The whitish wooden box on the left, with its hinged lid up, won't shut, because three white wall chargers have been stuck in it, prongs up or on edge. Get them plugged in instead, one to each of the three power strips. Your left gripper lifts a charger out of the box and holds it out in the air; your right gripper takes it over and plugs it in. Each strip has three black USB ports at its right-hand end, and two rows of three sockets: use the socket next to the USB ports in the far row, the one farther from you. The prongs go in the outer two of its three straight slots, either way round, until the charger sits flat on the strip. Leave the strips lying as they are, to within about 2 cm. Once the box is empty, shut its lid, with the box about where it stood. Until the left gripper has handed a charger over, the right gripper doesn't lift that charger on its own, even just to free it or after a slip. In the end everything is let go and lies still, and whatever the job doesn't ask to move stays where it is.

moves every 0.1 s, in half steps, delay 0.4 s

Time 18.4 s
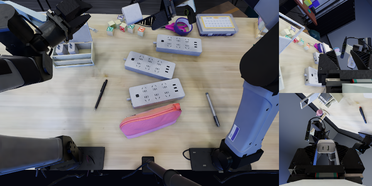C566 R497571349412546493538562431048 L461570357561500579541414469050

R583554518529496447490 L453570522468480548500
R586552520531496446490 L456572508465484549500
R590546520531496444490 L458566496465490551500
R593540517531496444490 L462562488465494551500
R597532516531494444490 L464562483463496550500
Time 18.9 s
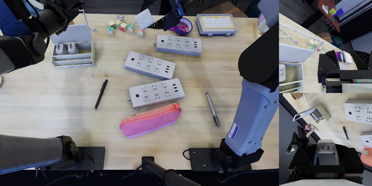C566 R507578354425567502555563446048 L451575367540521589564424489050

R602524516533494443490 L465562479461498550500
R605506519537492444490 L469556469460502549490
R608496520539492443490 L468550459460506549490
R608490522540492441490 L471542449460510547494
R608488522538492441490 L472538442457512546500
